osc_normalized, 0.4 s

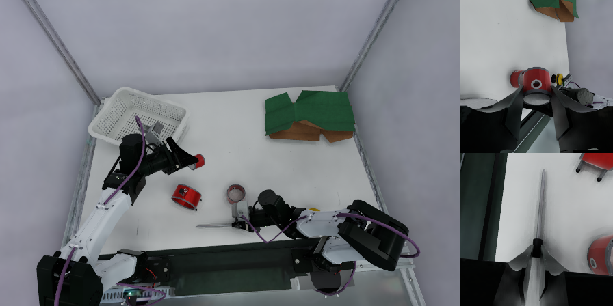R 133 -24 24, 4 87 -49, 100 -4 2, 14. L 302 113 215, 55 -73 -41, -16 -57 81, 41. Camera -85 13 959, 48 -3 -88, -6 -100 0

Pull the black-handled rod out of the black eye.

[0.002, 0.002, 0.002, 0.000, 0.000, 0.000, 1.00, 0.086, -0.032, 0.056, -0.143, -0.302, -0.255, 1.00]
